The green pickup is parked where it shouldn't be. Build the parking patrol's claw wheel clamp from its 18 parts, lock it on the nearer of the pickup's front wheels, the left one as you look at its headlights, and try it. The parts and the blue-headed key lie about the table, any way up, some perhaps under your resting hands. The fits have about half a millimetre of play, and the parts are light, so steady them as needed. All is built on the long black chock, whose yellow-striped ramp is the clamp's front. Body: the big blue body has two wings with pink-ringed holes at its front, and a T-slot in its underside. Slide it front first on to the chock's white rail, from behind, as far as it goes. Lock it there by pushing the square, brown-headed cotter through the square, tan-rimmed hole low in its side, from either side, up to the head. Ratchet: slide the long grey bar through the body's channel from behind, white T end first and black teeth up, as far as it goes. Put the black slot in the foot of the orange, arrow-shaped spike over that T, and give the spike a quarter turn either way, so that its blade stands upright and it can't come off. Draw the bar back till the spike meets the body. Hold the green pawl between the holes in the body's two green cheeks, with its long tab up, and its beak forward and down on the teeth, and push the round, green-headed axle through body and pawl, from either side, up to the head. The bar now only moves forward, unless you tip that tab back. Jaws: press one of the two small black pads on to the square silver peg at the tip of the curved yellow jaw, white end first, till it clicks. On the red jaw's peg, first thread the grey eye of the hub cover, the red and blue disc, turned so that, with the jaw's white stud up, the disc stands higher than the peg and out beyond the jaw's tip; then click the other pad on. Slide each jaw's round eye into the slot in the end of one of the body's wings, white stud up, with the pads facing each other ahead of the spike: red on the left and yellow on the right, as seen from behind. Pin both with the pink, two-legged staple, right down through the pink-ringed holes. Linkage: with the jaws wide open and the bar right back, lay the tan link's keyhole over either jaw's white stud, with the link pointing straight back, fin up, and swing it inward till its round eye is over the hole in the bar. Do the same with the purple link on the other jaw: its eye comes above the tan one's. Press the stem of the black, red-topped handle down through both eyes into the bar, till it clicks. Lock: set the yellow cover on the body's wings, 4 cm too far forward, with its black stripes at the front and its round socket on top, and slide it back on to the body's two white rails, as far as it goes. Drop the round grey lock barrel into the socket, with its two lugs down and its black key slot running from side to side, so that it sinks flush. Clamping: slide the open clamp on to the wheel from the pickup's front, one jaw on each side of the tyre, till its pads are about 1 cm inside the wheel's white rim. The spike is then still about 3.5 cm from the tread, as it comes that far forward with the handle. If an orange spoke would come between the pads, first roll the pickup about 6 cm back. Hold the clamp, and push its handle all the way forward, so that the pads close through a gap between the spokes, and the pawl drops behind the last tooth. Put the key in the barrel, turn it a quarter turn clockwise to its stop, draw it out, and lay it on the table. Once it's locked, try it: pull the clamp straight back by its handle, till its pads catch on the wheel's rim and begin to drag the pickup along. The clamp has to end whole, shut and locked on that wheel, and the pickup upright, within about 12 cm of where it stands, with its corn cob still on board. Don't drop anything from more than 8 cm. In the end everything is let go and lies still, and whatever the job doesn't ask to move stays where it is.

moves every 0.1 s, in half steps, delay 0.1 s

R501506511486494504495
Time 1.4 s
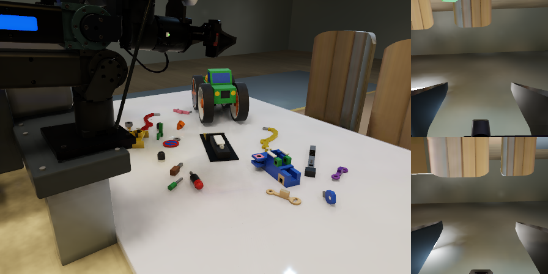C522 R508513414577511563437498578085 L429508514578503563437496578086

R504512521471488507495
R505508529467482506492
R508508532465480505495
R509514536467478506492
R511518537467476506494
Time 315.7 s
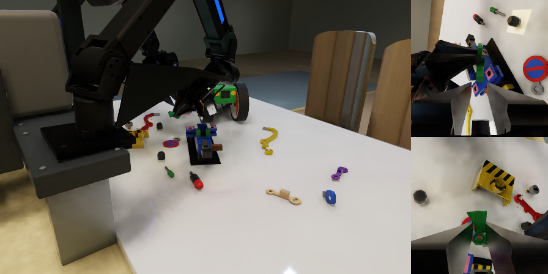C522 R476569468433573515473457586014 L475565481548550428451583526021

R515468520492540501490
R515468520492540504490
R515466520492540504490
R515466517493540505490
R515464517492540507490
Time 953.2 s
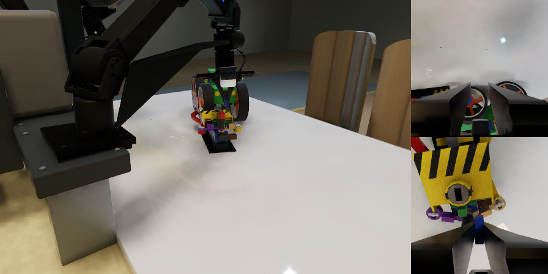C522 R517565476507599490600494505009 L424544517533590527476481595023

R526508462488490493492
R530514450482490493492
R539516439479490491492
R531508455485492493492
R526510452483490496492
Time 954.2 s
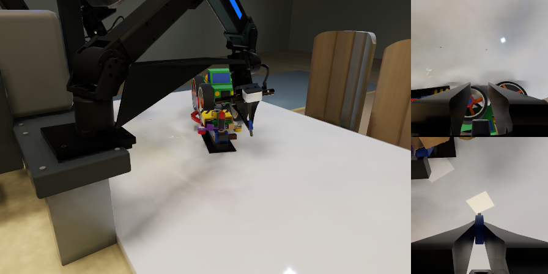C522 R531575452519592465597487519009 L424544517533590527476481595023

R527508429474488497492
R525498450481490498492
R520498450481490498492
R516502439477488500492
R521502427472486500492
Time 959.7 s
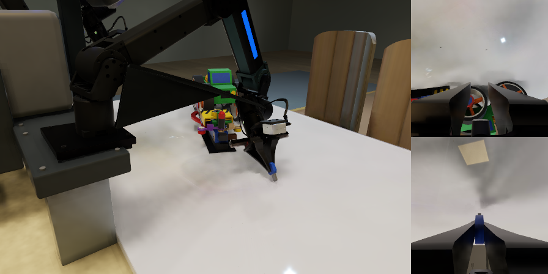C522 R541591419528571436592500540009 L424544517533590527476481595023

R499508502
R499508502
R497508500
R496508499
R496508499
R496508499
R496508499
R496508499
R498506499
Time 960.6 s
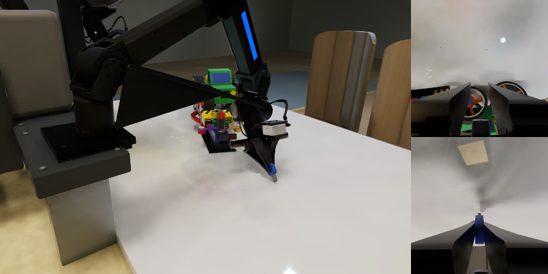C522 R541592420529571436591499541009 L424544517533590527476481595023

R498504499
hold
hold
R500502500500500500518
R500502500500500500518
R500500500500500500513
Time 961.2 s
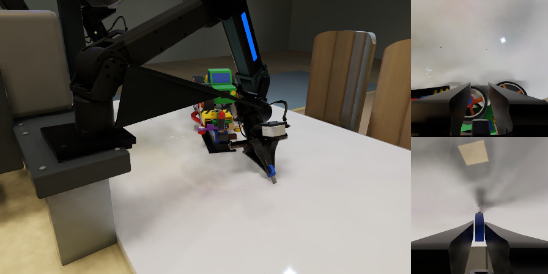C522 R540592420529571436591500541018 L424544517533590527476481595023

hold
hold
hold
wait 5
R494478513
R487456528
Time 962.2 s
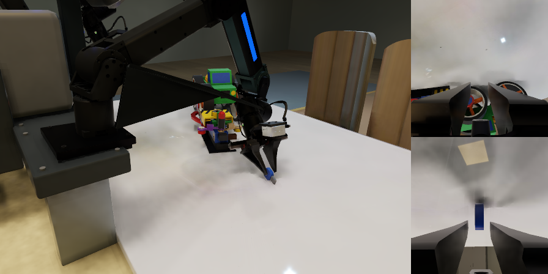C522 R540592420529571436591500541025 L424544517533590527476481595023

R478450549511496509500
R475456562520492516500
R478474549519492518500
R473476550519490521500
R468474559522486523500
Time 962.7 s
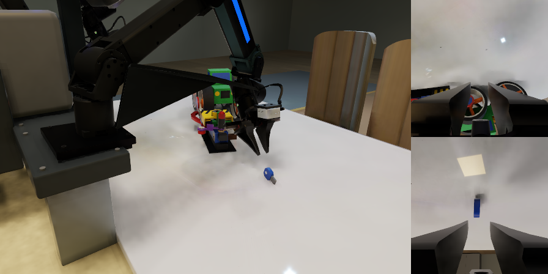C522 R536584431527579444589502546025 L424544517533590527476481595023

R474476551521488519500
R473476550521488519505
R469472555522486520505
R474474548520486516500
R470472550520484516500
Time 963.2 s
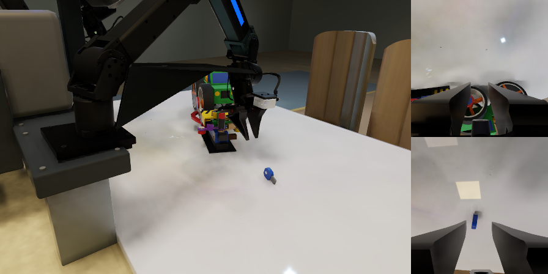C522 R530578443520590460583506555029 L424544517533590527476481595023

R466468555522484518500
R471470549521486515500
R464464554523482516500
R461458561526478519500
R452448569531474520500
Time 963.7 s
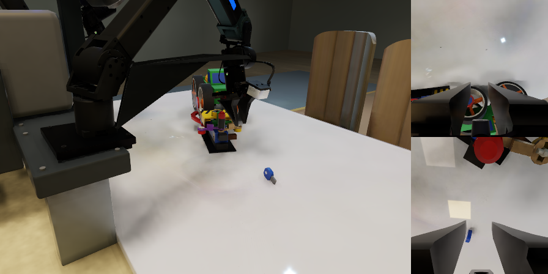C522 R523571454512596477574507567029 L424544517533590527476481595023

R449446569531474520500
R455460559527476517500
R465476546523480513500
R474484535518486509500
R483488527515490507500
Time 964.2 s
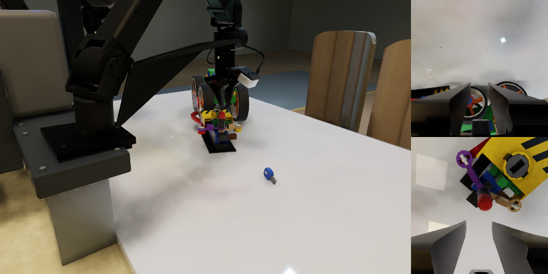C522 R513563466502600496560502580029 L424544517533590527476481595023

R492498519510494503500
R498508512506498502500
R500512510
R498516509
R498516506
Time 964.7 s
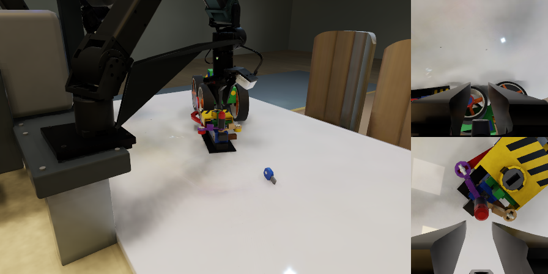C522 R511564468501600500558500582029 L424544517533590527476481595023

R499514507
R499512507
R499508507
R499502507
R499500507
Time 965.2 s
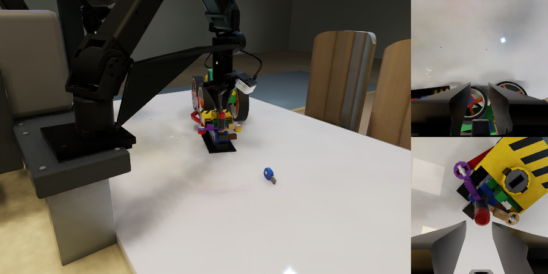C522 R511566468501600500558500582029 L424544517533590527476481595023

R499500507
R499500507
R499500507
R501500506
hold
hold
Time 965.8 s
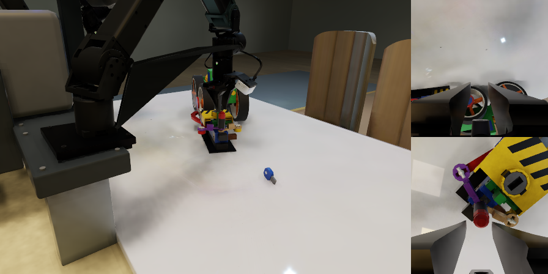C522 R511567468500600501558499582029 L424544517533590527476481595023

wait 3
R500512500
R500522500
R500526500
R498522499499498502500
R498518499
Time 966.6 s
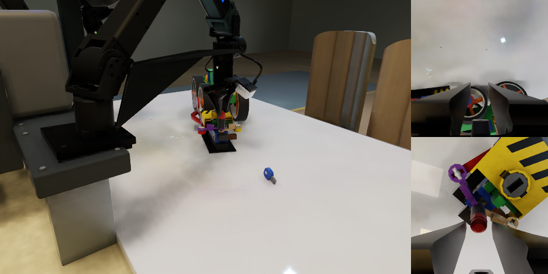C522 R511570469500600502558499582029 L424544517533590527476481595023

R498518499
R498518499
R498518499
R498514496
R498508496
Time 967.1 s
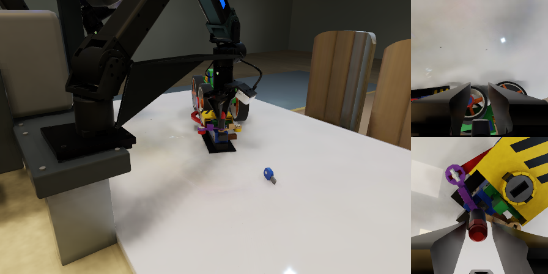C522 R511574469500600502557499582029 L424544517533590527476481595023

R500504497
R498502499497500500479
R497502497497500500479
R498502496498500499489
R498500496500500500489
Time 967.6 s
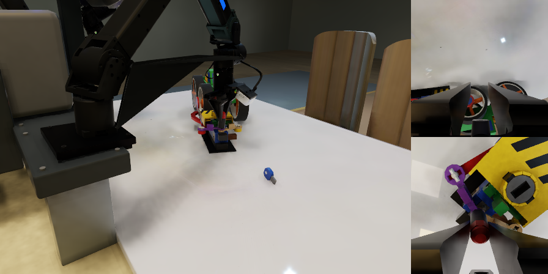C522 R512574469499600501557499582020 L424544517533590527476481595023

R497500497500500500489
hold
hold
hold
hold
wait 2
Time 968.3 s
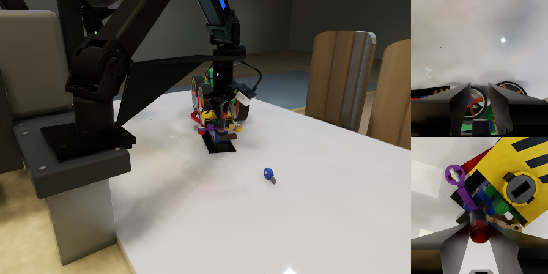C522 R512574469500600502557499582020 L424544517533590527476481595023

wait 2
R498506499
R498514499
R500512500
R500518500
R500524500
R500524500
R500522500
R500522500
R498522499
R498522499
R498522499
R500522500
R500522500
R498522499
R498522499
R500522500
R500522500
R498522499
R500522500
R500514500
R500508500
R501504496
R501502493
R503502487
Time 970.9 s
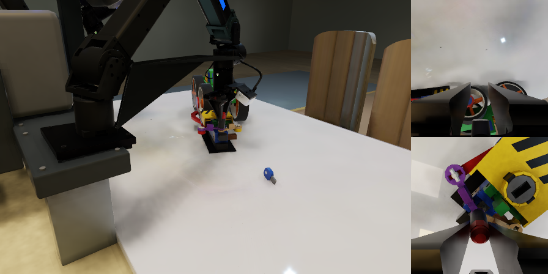C522 R511574469500600502557499582020 L424544517533590527476481595023

R504502480
R504502475
R505502471
R506502467494500501490
R507502462491500498490
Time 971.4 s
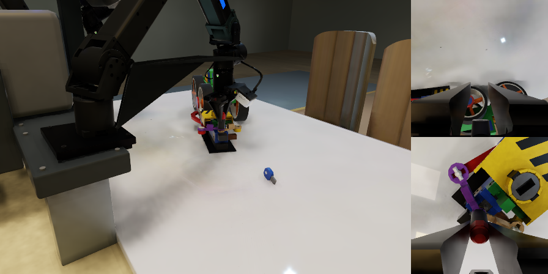C522 R511574468499600506557496582020 L424544517533590527476481595023

R510502456488500498490
R511502455488500498490
R510502462488502498490
R511502458488502498490
R513502452487504497490
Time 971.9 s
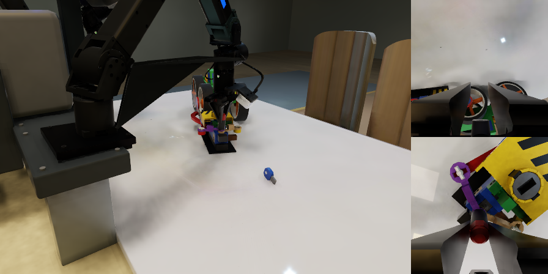C522 R511574466499600507555495583020 L424544517533590527476481595023

R512502450486504499490
R514502447484504497490
R514502447484504497490
R515502450485502496490
R514502457487502497490
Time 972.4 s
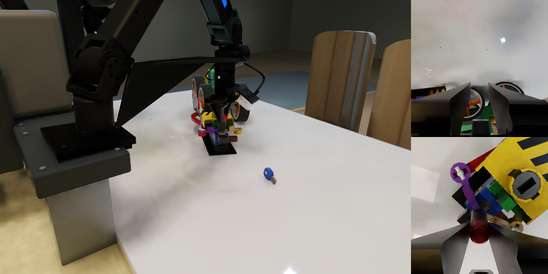C522 R512574463498600507556495583020 L424544517533590527476481595023

R513502462487502497490
R512502466487502497490
R511502468487502497490
R512502466487504497490
R511502468487504497490
R511502468487504497490
R511502468487502497490
R512502466487502497490
R512502466487504497490
R511502468487504497490
R511502468487504497490
R512502466487502497490
R513502462485502496490
R514502457487504497490
R515502453487504497490
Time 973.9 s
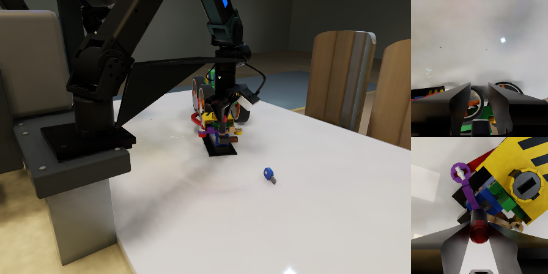C522 R512574462498600508555495583020 L424544517533590527476481595023

R515502450485504496490
R514502454485504496490
R514502460485502496490
R513502464485502496490
R513502464485502496490
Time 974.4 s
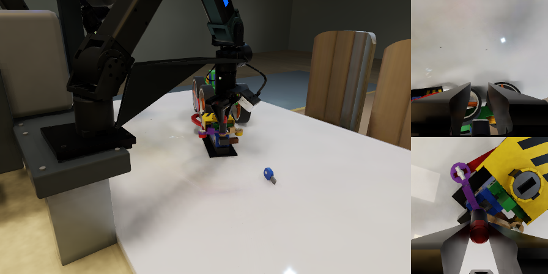C522 R512574460497600508556495583020 L424544517533590527476481595023

R515502463485504496490
R513502464485504496490
R513502464485504496490
R513502464485504496490
R513502464485502496490
R513502464485502496490
R513502464485504496490
R514502467487504494490
R512502469487502494490
R511502470487502494490
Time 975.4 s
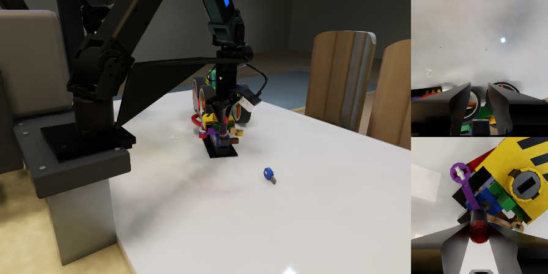C522 R512574459497600507556496583020 L424544517533590527476481595023

R511502470487502494490
R511502470487502494490
R511502470487502494490
R511502470488502496490
R511502473488502496490
R510502475491502495490
R509502476491502495490
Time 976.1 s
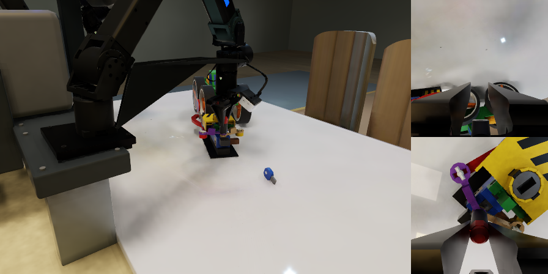C522 R512574459498600506556496583020 L424544517533590527476481595023

R510502478490502497490
R510502478490502497490
R510502478490502497490
R509502479491502495490
R508502481491500495490
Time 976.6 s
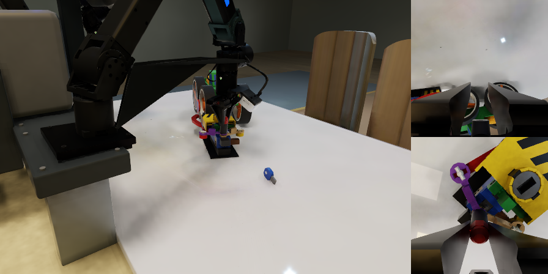C522 R513574458498600505556497583020 L424544517533590527476481595023

R508502481491500495490
R508502481491502495490
R508502481491502495490
R508502481491500495490
R508502481491500495490
R508502481491502495490
R508502481491502495490
R508502481491500495490
R507502488491500495490
R505502494491500495490
R503502493493502497490
R503502497494502498490
R502504504
R501504506
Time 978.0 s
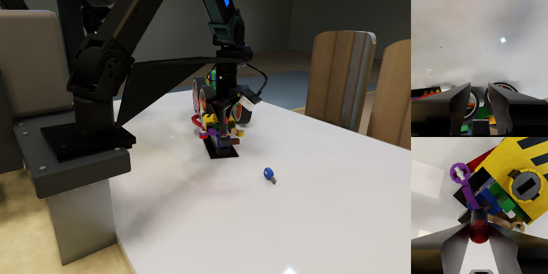C522 R513574458498600503556499583020 L424544517533590527476481595023

R500504510
R499504514
R497504516
R499504514
R499504514
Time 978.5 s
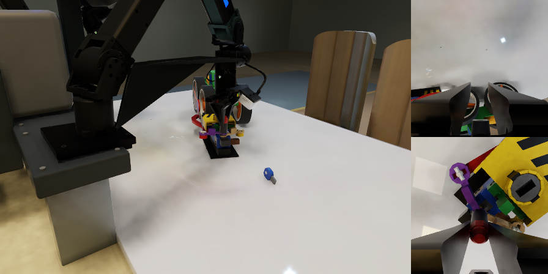C522 R512574458499600499556501583020 L424544517533590527476481595023

R499504514
R497504513
R499504514
R499504514
R499504514
R499504514
R499504514
R499504514
R499502514
R500502513
R500502510
R500502510
R500502510
R498502509
R498502509
R498502509
R498502509
R498502509
R498502509
R498502509
R497502516
R496504520
R496504525
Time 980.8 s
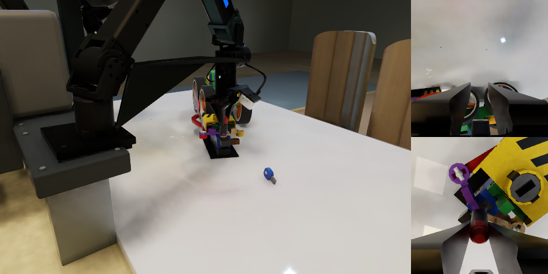C522 R512574459499600498557502582020 L424544517533590527476481595023

R497504523506500499490
R497504523508500499490
R495504522510500500490
R497504523510498500490
R497504523509498502490
